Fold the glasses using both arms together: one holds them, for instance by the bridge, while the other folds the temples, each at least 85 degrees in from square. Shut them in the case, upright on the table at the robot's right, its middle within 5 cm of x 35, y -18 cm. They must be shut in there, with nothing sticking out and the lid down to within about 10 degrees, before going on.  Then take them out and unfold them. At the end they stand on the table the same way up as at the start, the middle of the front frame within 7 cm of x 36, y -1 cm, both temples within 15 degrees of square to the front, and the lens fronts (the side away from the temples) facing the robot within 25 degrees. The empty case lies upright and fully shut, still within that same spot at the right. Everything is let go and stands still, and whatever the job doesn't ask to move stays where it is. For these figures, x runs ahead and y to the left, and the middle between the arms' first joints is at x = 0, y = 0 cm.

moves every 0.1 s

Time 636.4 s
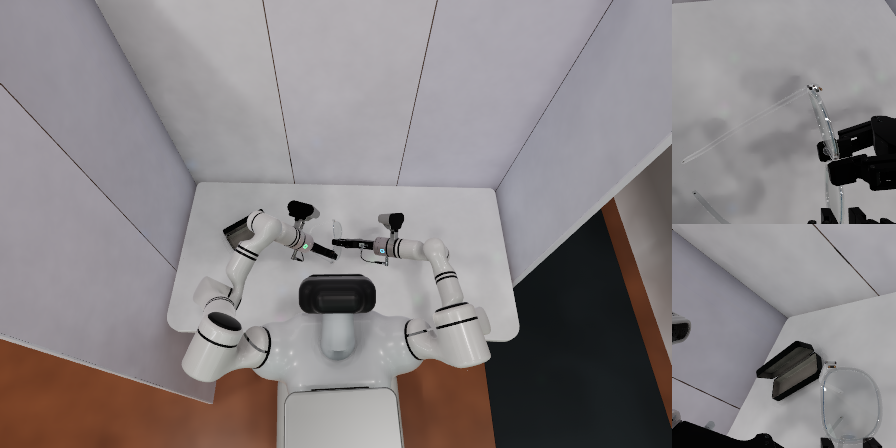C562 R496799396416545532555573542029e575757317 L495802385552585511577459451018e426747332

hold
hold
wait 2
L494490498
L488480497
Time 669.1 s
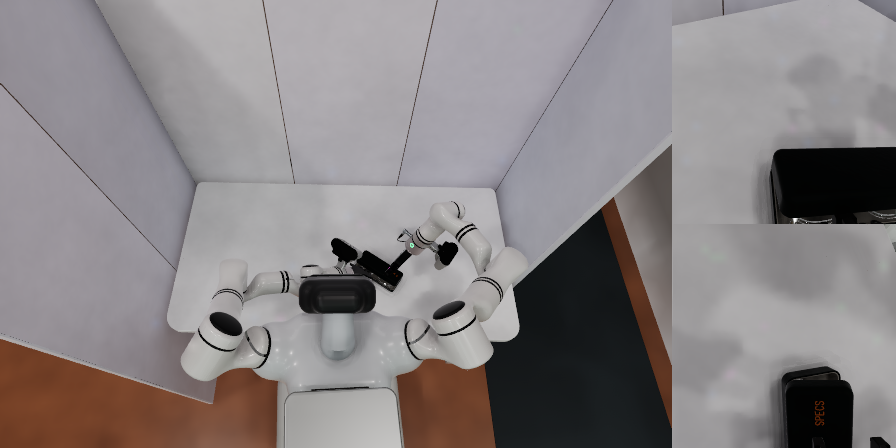C562 R540815376462592488443467424041e595730340 L525829382552577536574481435000e434743339

R497497476507498490469 L501496503
R497507472508499488470 L501494504
R492507471507498490481 L501493504
R497519485508499487486 L501491504
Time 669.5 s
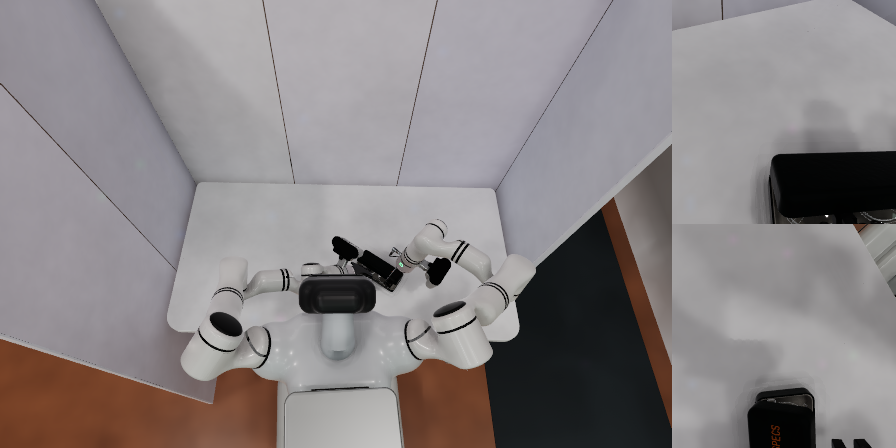C562 R538818366478598498440485422008e597731336 L526826382552577536574481435000e434742340

R499530494510498484489 L502489506
R499528504510497483500 L504487509e503487512
R500523512510498484500 L504487510e504486513
R501516513511498483500e464519510 L505487511
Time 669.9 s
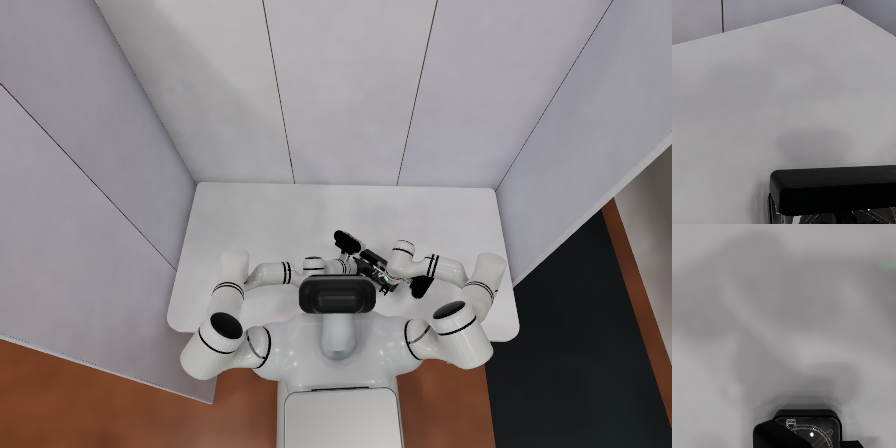C562 R540829368503599513440512421000e587738339 L528822385552577536574481435000e435738344

R500510507510498483500 L507489511
R497504503505498491500 L507490513
R496500501 L507491513
L498488506
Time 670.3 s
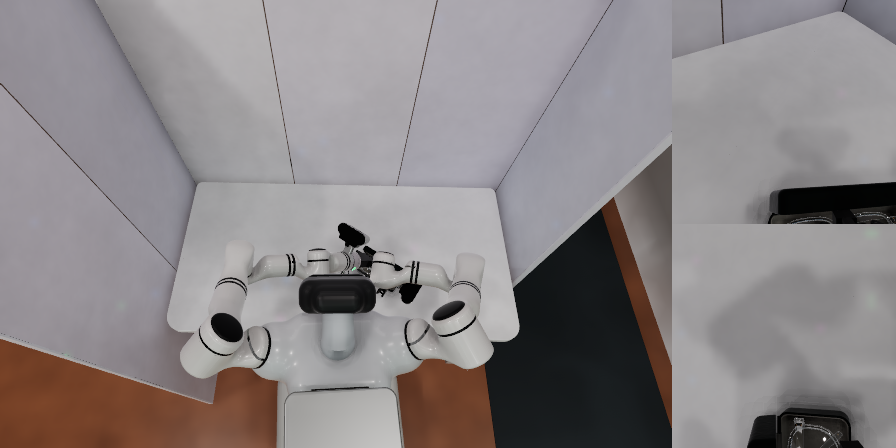C562 R540830369514597519444524421000e578742341 L530818389552577536573481435000e437734347

L488486498
R499494502500500500516 L475487505
R498489504500500500516 L468487515
R498491503500500500513 L477492513
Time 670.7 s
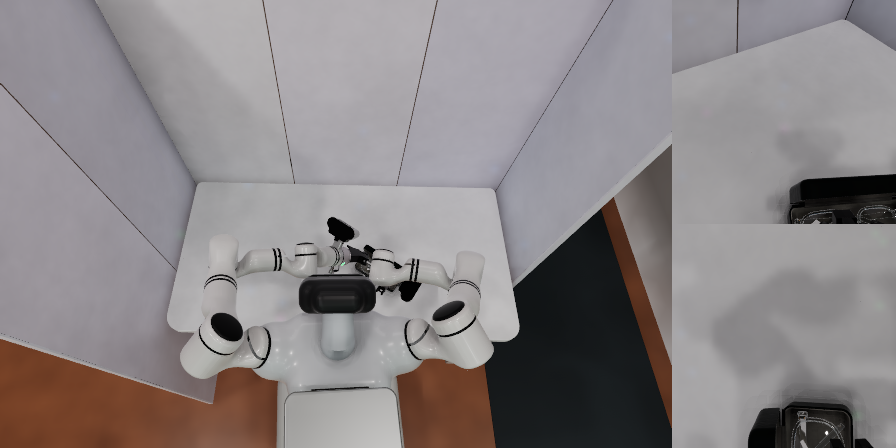C562 R539828370514597519443524421015e578741342 L521812391552577537574481435000e430729349

R497493505498500502521 L500496517
R495491508495500504519 L517496523
R497492510496500503511 L519494524
R495495511 L519502522
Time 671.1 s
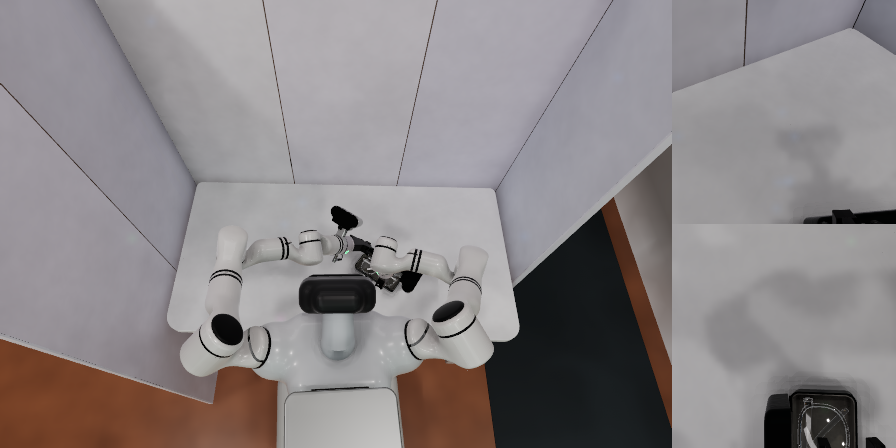C562 R538825373511598514443518420034e578738345 L526811401552577537574481435000e436725352

R493497511 L518509523
R491498511 L518508520
R490499510 L513511511e523510494
R491500511 L507515505e515514491
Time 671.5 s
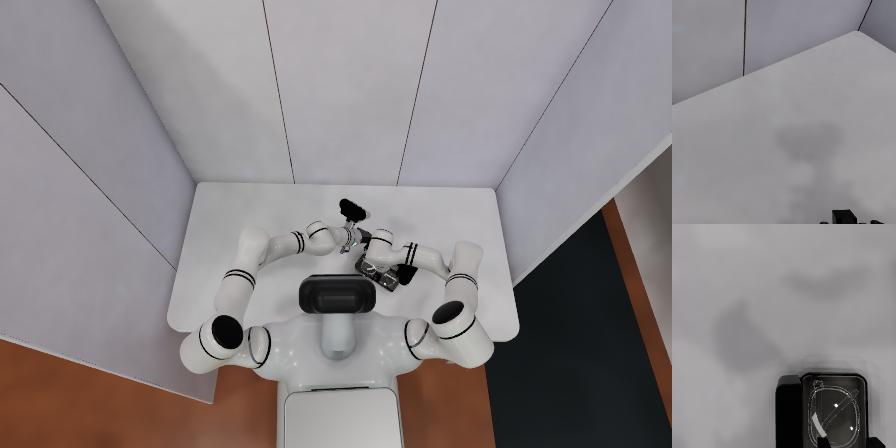C562 R535824378511598514443518420034e575737347 L531816408552577537573482434000e447726352

R491500510 L503515501
R493500507 L503511501
R495502505 L502505501
R497504504
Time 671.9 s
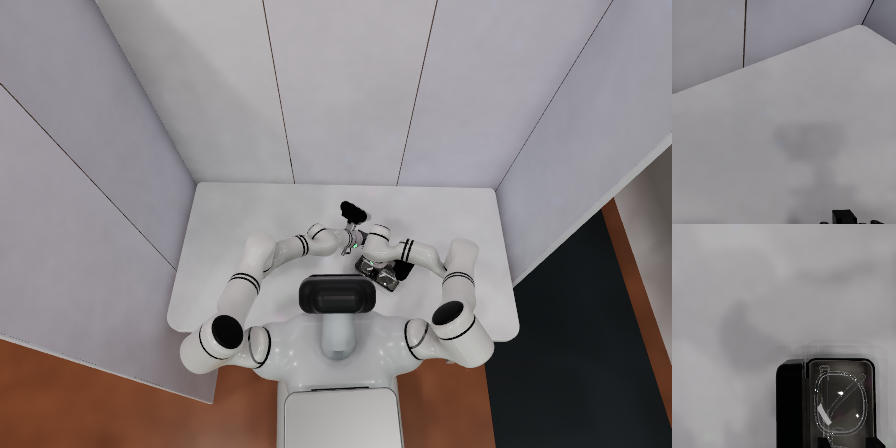C562 R534825381511598514443518420034e573737349 L532819408552577537574481435000e450729350

R497505504
R497504503
R498505502
R499506502
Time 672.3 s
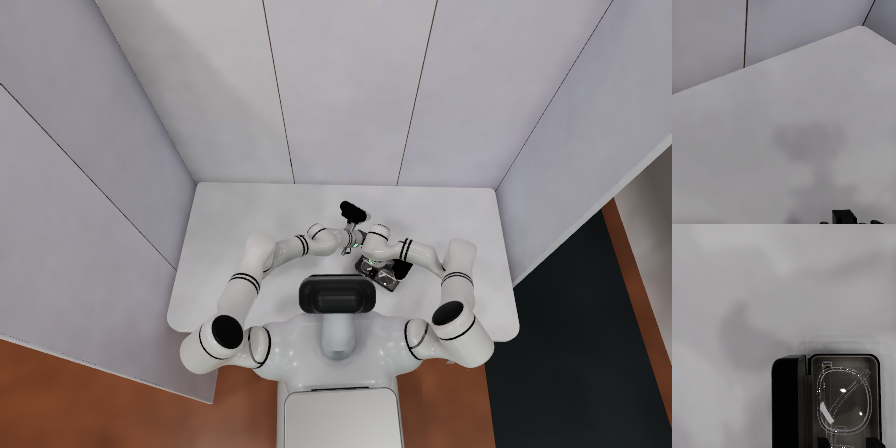C562 R533827382510598514443517420034e572737349 L532819408552577537574481435000e450729350

R499504501
R499502500
hold
hold
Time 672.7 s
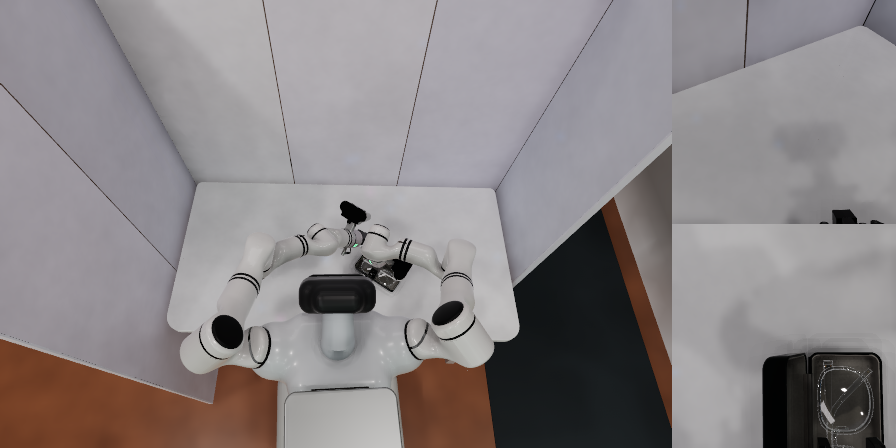C562 R533828382510598514443517420034e571737349 L532819409552577537574481435000e450729350

hold
R499503499
R499506499
R499505499
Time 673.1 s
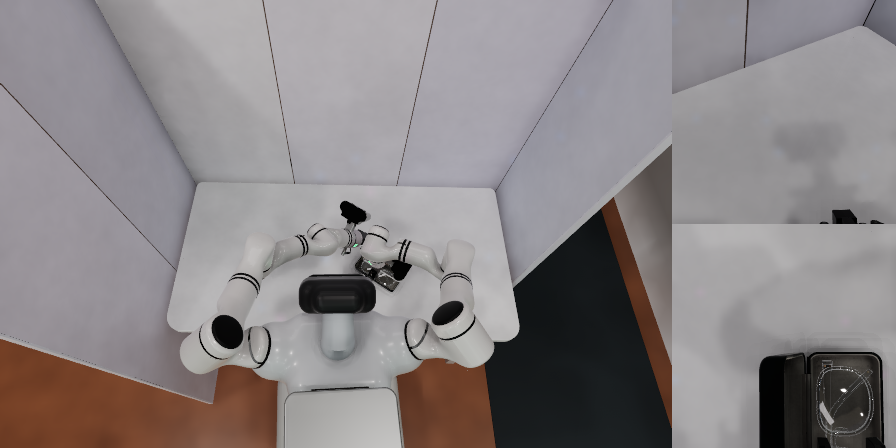C562 R533829382510598514443518420034e571738348 L532819409552577537574481435000e450729350

R500505500
R500506500
R500504500
R500504500
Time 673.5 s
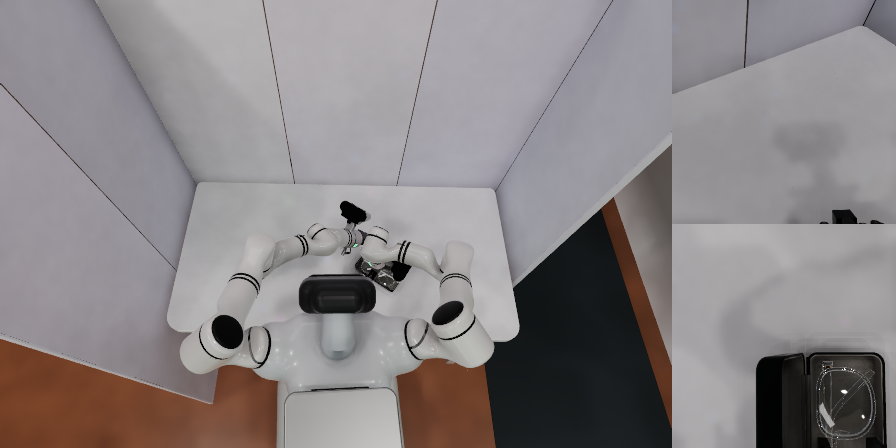C562 R533831382510598514443518420034e570738348 L532819409552577537574481435000e450729350

R501506501
R500505500
R499502500
R500502500
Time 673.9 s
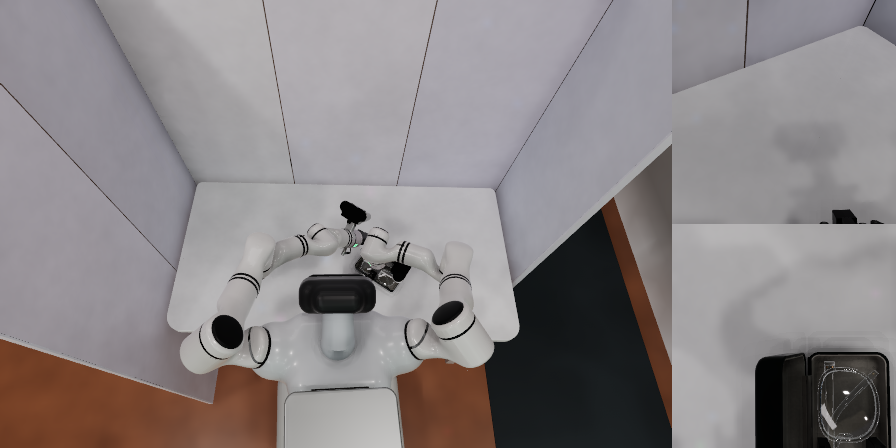C562 R533832382510598514443518420034e570739348 L532819409552577537574481435000e450729350

R500501500500500500467
R500501499500500500467
R500501498499500500474
R500500499499500500475
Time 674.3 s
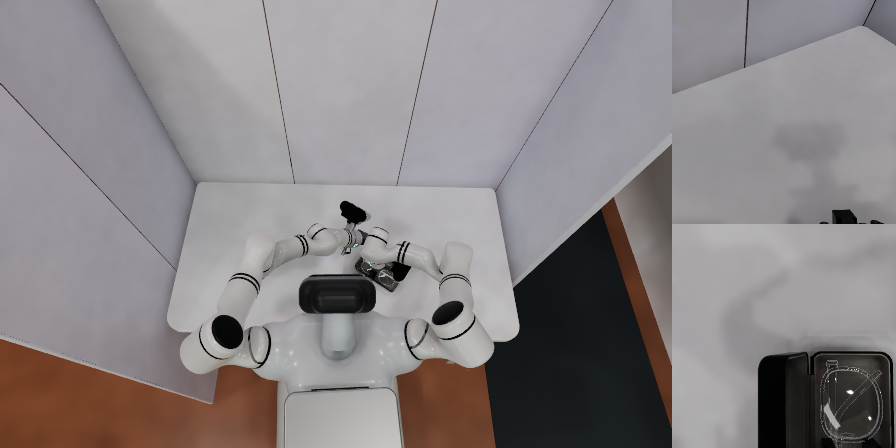C562 R533832383510598514443518420027e570739348 L532819409552577537574481435000e450729350

R500500499500500500475
hold
hold
R500496499
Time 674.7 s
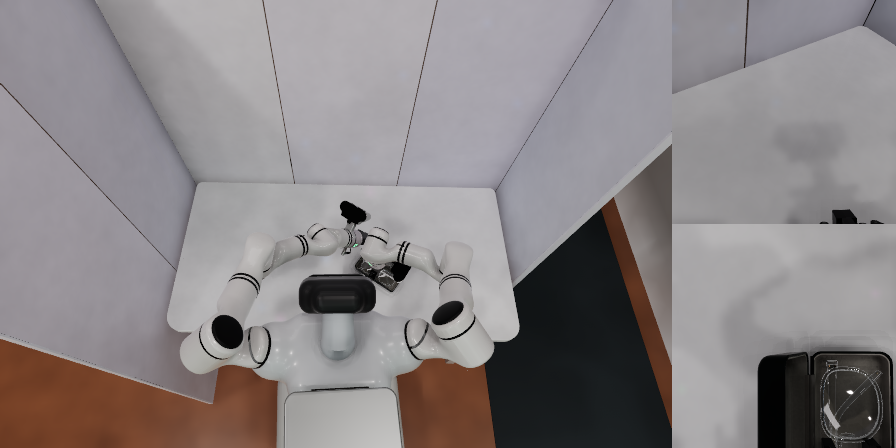C562 R533832383510598515443518420027e570739348 L532819409552577537574481435000e450729350

R500491499
R500485501
R500482503
R499477497
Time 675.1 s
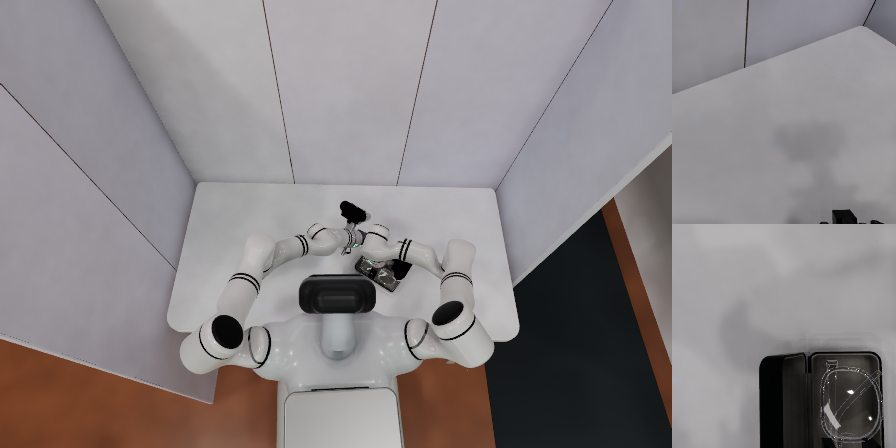C562 R533826381510599514443517420027e571737349 L532819409552577537574481435000e450729350

R497472492
R498471486
R500471482
R502479485
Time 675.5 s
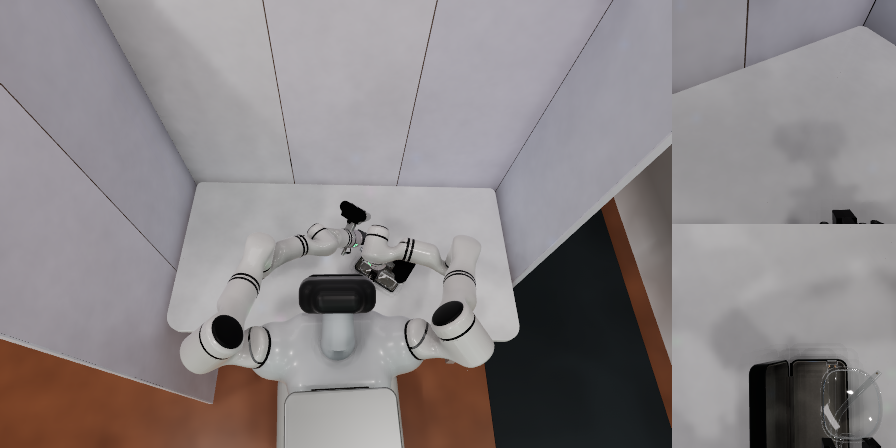C562 R532815375510599514443517420027e574735350 L532819409552577537574481435000e450729350

R511484484
R519484480 Le503495502
R517490485 Le503495503
R517490485 L496497497
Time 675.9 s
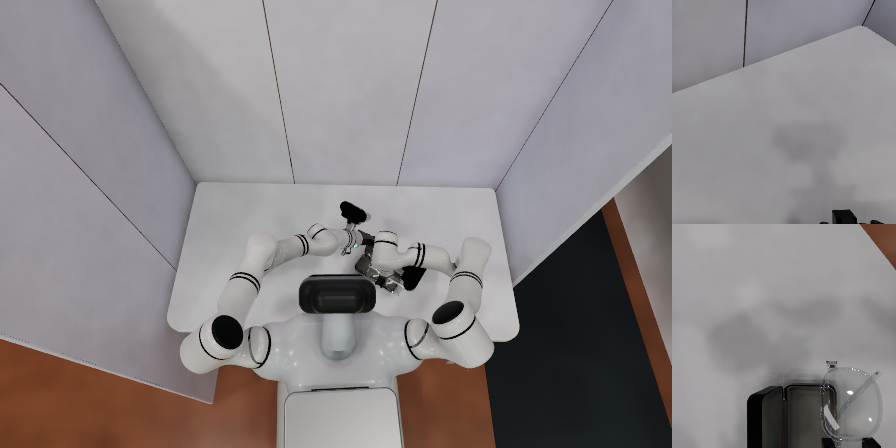C562 R537810367510598514443517419027e579734348 L532819408552577537574480436000e450728351

R518486480 L493495493
R517490485 L493497495
R508496496 L491498494
R502499501 L490498489
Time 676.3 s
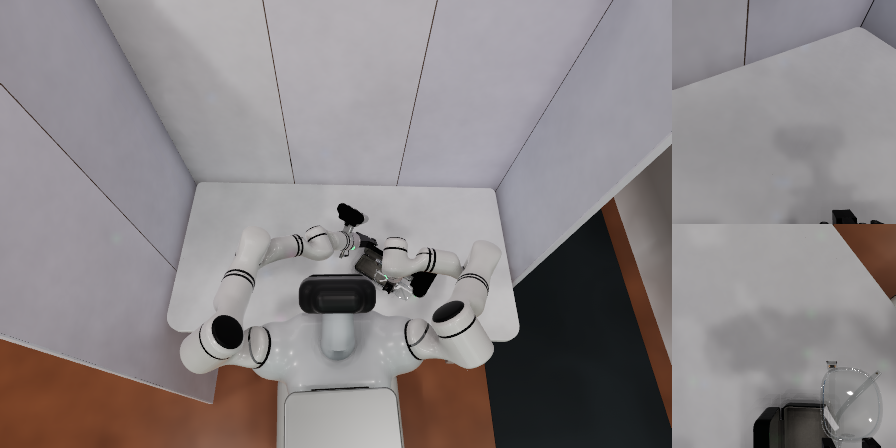C562 R542807362510598514443517419027e584734346 L530817405553577537574480436000e445725352

R500499501 L486500484
L483502481e472512494
L482507481e474516491
L484510483
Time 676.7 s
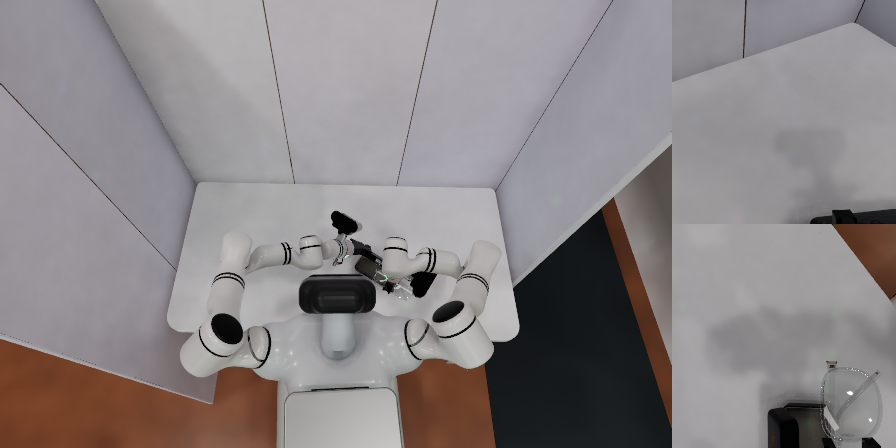C562 R542807362510598514443517420027e584734346 L525817398552576538574481435000e436729350

L487510484
Re502494503 L491505486
Re502494503 L492502487
L493501489
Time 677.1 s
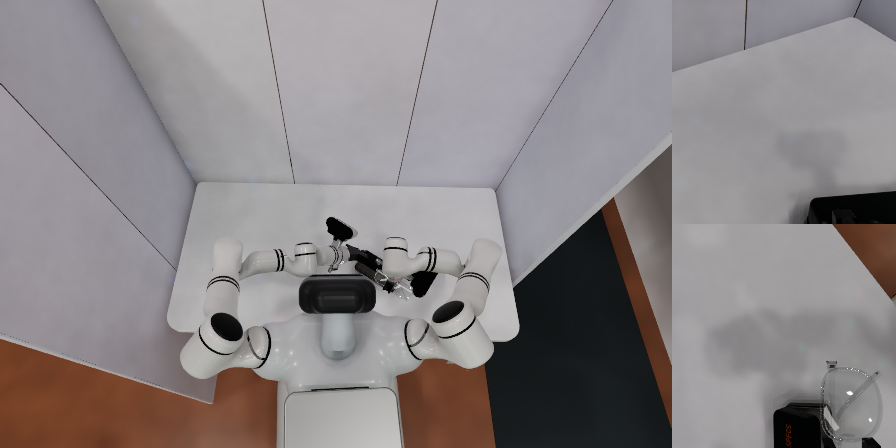C562 R542807363510598514443518420027e584732347 L521818394552576538574481435000e431732348

L494503490
L495503490
L495502490
L495502490
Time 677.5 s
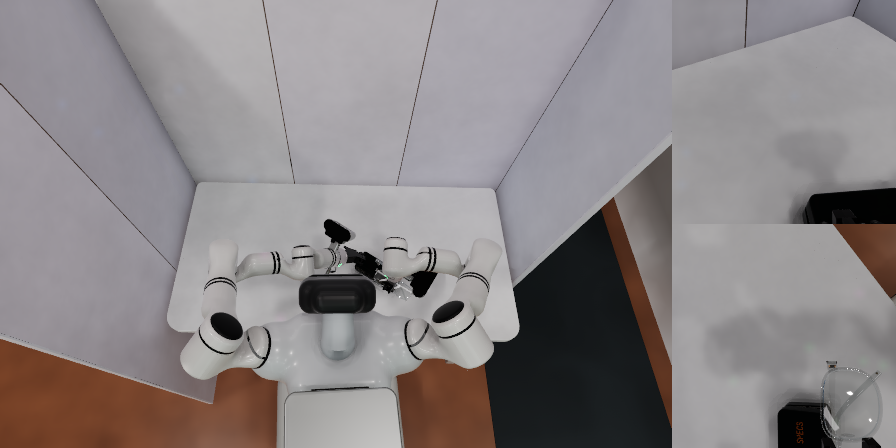C562 R542807363510598514443518420027e584732347 L520817392552576538574482435000e429733347

L495503490
L497504492
L498504494
L499503494
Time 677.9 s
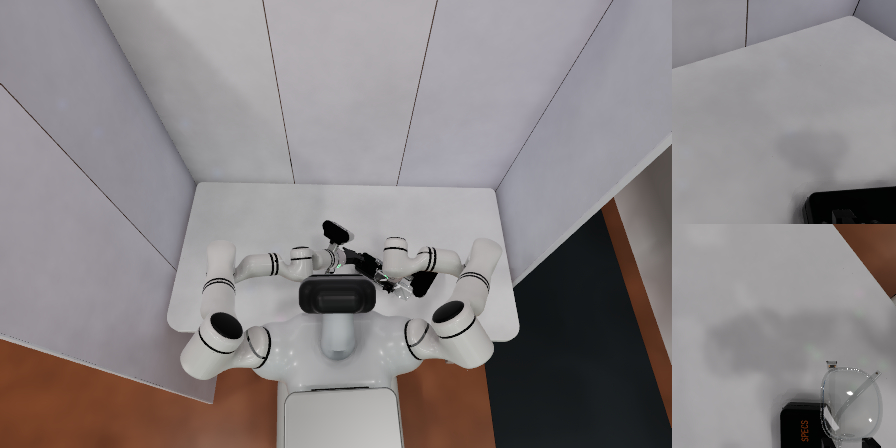C562 R542807363510598514443518420027e584732347 L519817391552576538574482435000e427733346

L499504494
L499504494
L499504494
L500503496
L501501498
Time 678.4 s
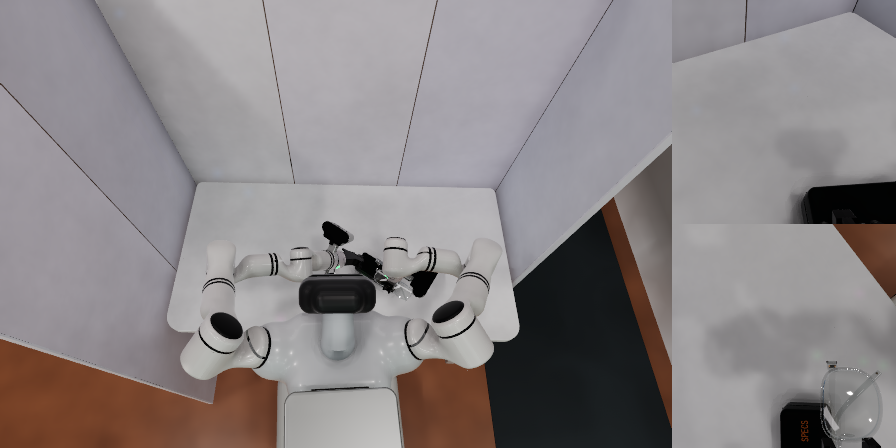C562 R542807363510598514443518420027e584732347 L519818390552577537574481436000e427733347

hold
hold
hold
L485484494491495499500
L471467488482490498500
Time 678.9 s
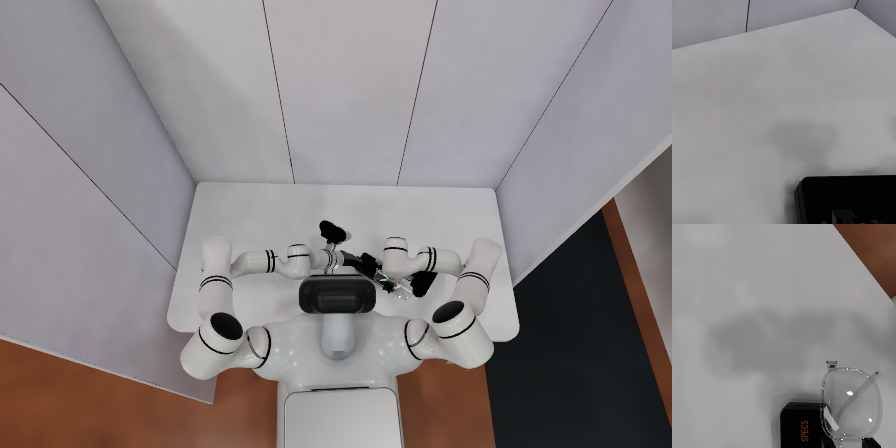C562 R542807363510598514443518420027e584732347 L515814387552580531576474441000e424728348

L463459491480487499500
L463460491480487499500
R492498504498490507490 L463461489483490498500e466470495
R485495507497479515490 L462462489486493498500e463477487
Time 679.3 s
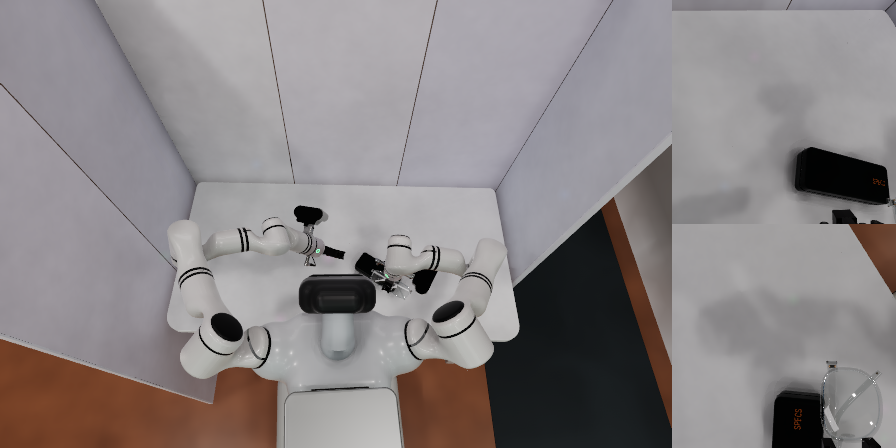C562 R538806363501599513453512413027e588731345 L501797382550585517583459462000e410712349

R485494510499477517490 L459465487488495498500
R486495509500478516490 L459465487490498497500
R485495510502478517490 L457467487493502497500
R485495510504478517490 L456469487496504497500
